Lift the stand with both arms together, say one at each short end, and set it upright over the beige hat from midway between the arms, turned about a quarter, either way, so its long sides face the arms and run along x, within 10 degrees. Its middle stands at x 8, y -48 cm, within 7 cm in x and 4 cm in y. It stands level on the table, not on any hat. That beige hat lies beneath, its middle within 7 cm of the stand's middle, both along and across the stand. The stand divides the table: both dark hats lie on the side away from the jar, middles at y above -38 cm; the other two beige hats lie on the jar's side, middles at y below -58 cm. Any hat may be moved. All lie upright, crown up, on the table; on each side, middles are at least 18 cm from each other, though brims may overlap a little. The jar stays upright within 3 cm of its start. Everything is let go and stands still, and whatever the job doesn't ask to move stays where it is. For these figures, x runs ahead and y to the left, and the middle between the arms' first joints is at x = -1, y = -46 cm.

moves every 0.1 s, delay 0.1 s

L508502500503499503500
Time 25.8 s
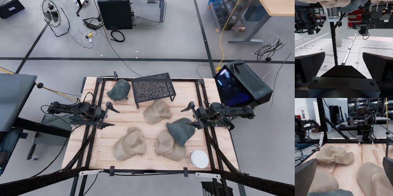C564 R560684302402501481481504598080 L451683301597498474526496597080

L516504500507499506500
L522505500511499509500
L525506500513500511500
L525507500514501512500
L524507500515501512500
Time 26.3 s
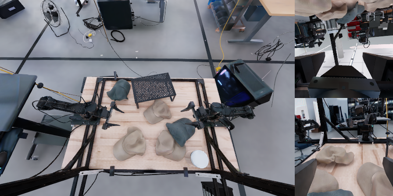C564 R560684302402501481481504598080 L461686301595518476527483595080

L523506500514502513500
L522506500514502514500
L520506501514503513500
L520506500514504513500
L519506500513505513500
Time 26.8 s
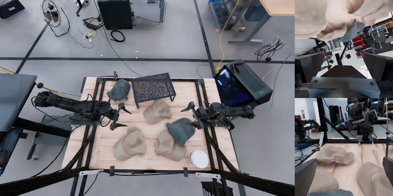C564 R560684302402501481481504598080 L472690301586547480538469587080

L519506500513506514500
L518505500512507514500
L518505500512507513500
L519505500512507513500
L518506500511508514500
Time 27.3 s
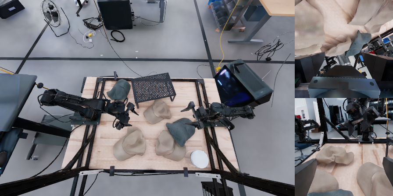C564 R560684302402501481481504598080 L480692301571568482554463576080

L518505500511509514500
L518505500510509514500
L518506500509509514500
L519505501509510514500
L519505501508510514500
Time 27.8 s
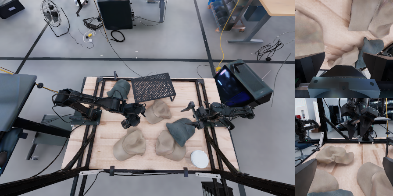C564 R560684302402501481481504598080 L490695301550585485573467560080

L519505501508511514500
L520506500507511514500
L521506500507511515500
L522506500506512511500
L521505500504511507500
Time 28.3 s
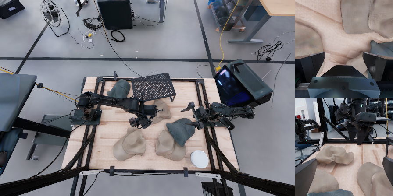C564 R560684302402501481481504598080 L501699301523597490591483538080

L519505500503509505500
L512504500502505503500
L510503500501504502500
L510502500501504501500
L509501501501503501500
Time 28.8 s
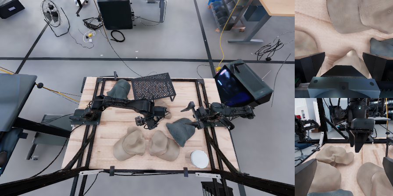C564 R560684302402501481481504598080 L508701301516598490595487528080

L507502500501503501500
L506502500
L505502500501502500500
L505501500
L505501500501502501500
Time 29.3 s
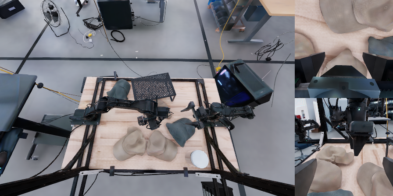C564 R560684302402501481481504598080 L511702300516598491596487525080

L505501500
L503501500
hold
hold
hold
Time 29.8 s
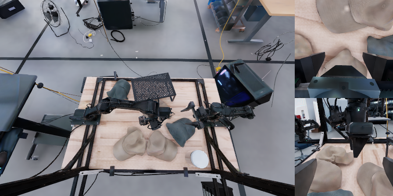C564 R560684302402501481481504598080 L513702300515599491597488523080

L499513501500501502500
L499525500500501504500
L499535500500500506500
L500537500501500507500
L499532500501500506500
L499530500501500507500
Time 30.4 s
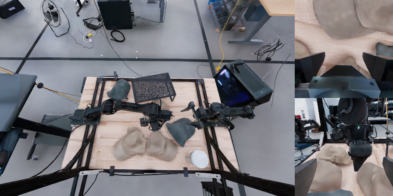C564 R560684302402501481481504598080 L512717301505600492598497522080

L499530500501500508500
L498523504501500505500
L497514509
L497507513503501501500
L496503516506502501500
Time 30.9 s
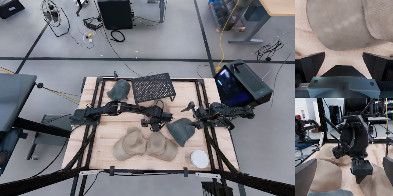C564 R560684302402501481481504598080 L512727303499600493598502522080

L494500520507506501500
L490501524507509502500
L489500530507511501500
L488500533508513501500
L488500533507513500500
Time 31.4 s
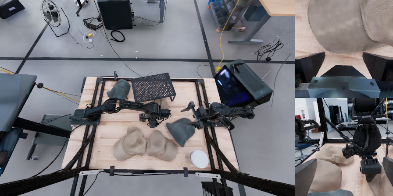C564 R560684302402501481481504598080 L507727316497600506600503506080

L489500532506513500500
L492500526504510500500
L494500521503508500500
L496488508501505500500
L498476498500503500500
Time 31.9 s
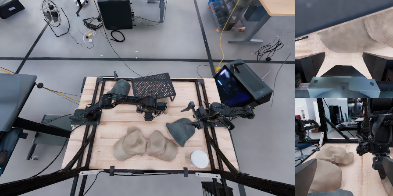C564 R560684302402501481481504598080 L503726327499599512599502490080

L498463490500502500500
L496456486500502500500
L486459480497496498500
L478466476495489497500
L473479475493484497500
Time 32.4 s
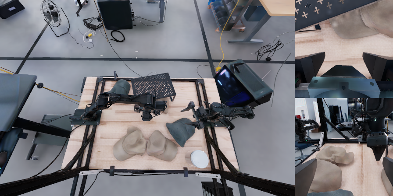C564 R560684302402501481481504598080 L500708320500599510600501491080

L472487476493483497500
L482495486496490498500
L483498487496490498500
L477498482494487499500
L471499478493483499500
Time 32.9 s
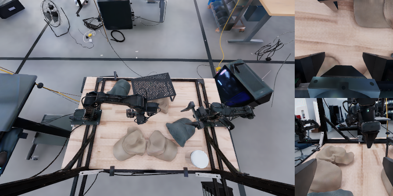C564 R560684302402501481481504598080 L488702312503600502599497515080

L470500477492483499500
L471501480493486500500
L476502483494489501500
L481501486496492501500
L485501489497493500500
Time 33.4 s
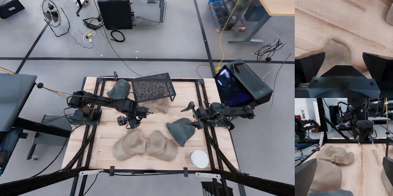C564 R560684302402501481481504598080 L474702301504600492592500539080

L487500491497495500500
L490501493498498500500
L492500494499499500500
L493501495
L494500496499499500500
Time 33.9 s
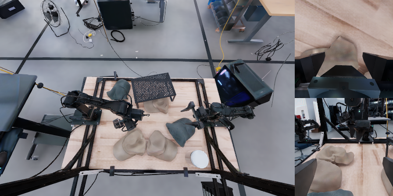C564 R560684302402501481481504598080 L470702298504599489590501544080

L495500497
L496500497499499501500
L496500497
L496500497499498500500
L497500498
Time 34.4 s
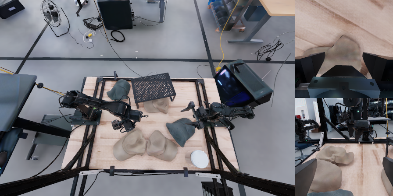C564 R560684302402501481481504598080 L467702296504599488589502545080

hold
hold
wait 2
L500513500
L500525500
L500534500
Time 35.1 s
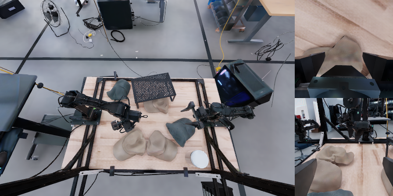C564 R560684302402501481481504598080 L467705296504599488589502546080

L500536500
L500532500
L500532500
L500534500
L500529497
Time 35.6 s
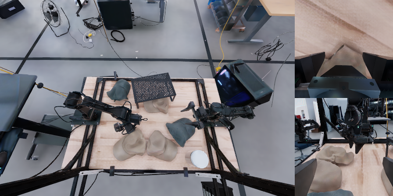C564 R560684302402501481481504598080 L467722296504599488589502546080

L503520495
L508510490500501500500
L510503485500503500500
L514499483500507500500
L516499484500511500500
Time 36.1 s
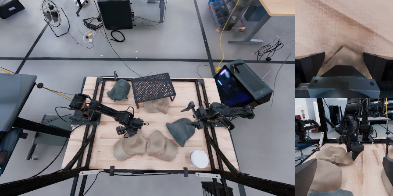C564 R560684302402501481481504598080 L470729290504599488591502542080

L517499484500513500500
L517499482500514500500
L515499483500513500500
L512499486500511500500
L506490495500505500500
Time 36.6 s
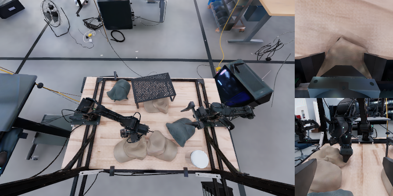C564 R560684302402501481481504598080 L478729283500599487598502521080

L502480502
L499468508500498500500
L498461509500497500500
L498458510500497500500
L498459510500497500500
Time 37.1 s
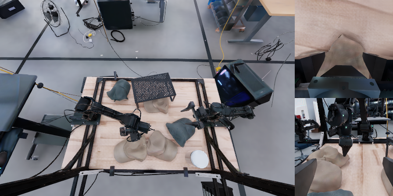C564 R560684302402501481481504598080 L478714285500599487597503523080

L499465509
L499471507500498499500
L500485504
L500495502
hold
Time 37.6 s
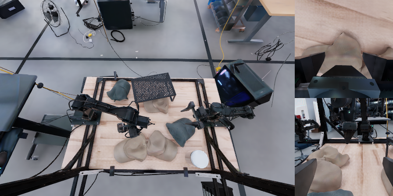C564 R560684302402501481481504598080 L478702288501599487597502526080

hold
L514499500500497500500
L528499501500495500500
L536499502500494500500
L537499502500493500500
L536498502500493500500
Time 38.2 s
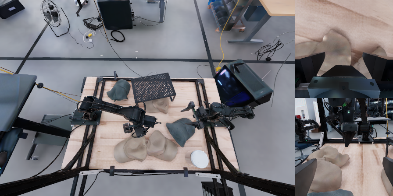C564 R560684302402501481481504598080 L490702289502599487594502533080

L534498501499494498500
L531498501499495496500
L526499501499495496500
L521499500499496497500
L514500501500497498500
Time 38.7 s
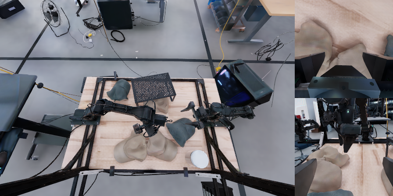C564 R560684302402501481481504598080 L503702289507599486591499541080

L511500500500498497500
L510499501499499497500
L510500500499499497500
L509499501499499497500
L507499500
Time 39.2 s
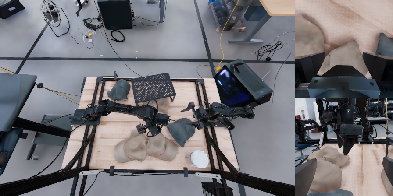C564 R560684302402501481481504598080 L509702290513598486590495543080

L506500500500499498500
L505499500
L505500500500499499500
L506499500500499498500
L503500501
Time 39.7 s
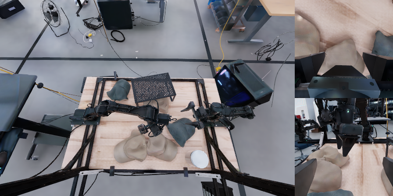C564 R560684302402501481481504598080 L511702290515598486589493544080

hold
hold
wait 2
L500513500500500503500
L500525500500500505500
L499535500501500506500
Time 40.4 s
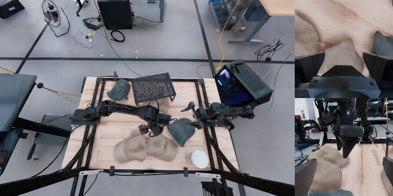C564 R560684302402501481481504598080 L512707290513598486589495545080

L499537500501500507500
L499532499501500506500
L500532500501500504500
L500535499501501503500
L501529497
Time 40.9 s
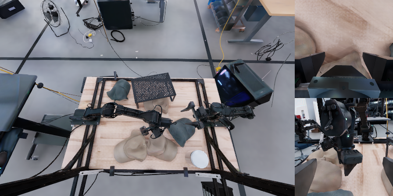C564 R560684302402501481481504598080 L511722290505599487589501545080

L502520494
L505508487499498499500
L506503482498497499500
L505500477497494498500
L503498474496491498500
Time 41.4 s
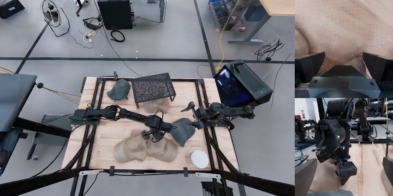C564 R560684302402501481481504598080 L513729284505599486588502548080

L503499470496487498500
L506498467495486497500
L507499472496488497500
L508499478497490497500
L503489491498495498500
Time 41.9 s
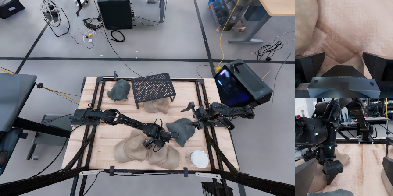C564 R560684302402501481481504598080 L515729271512598483577502564080

L499480500
L496468506499499498500
L494461506499499497500
L493459507499499497500
L494459508499499497500
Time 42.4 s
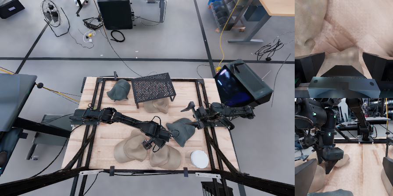C564 R560684302402501481481504598080 L514714272517597481574500567080

L495465507499499497500
L496471505499499497500
L497485502
L499495500
hold
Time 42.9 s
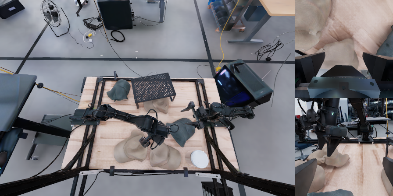C564 R560684302402501481481504598080 L512702274521596480573498568080

hold
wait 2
L498500501500495501500
L495500501499491503500
L493501501498485505500
L493500501498482505500
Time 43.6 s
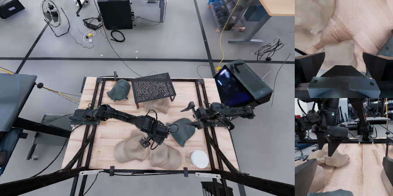C564 R560684302402501481481504598080 L511702274519596482565501576080

L493500502498481505500
L493500501498481505500
L494500501498480505500
L493500501499480505500
L493500501499480505500
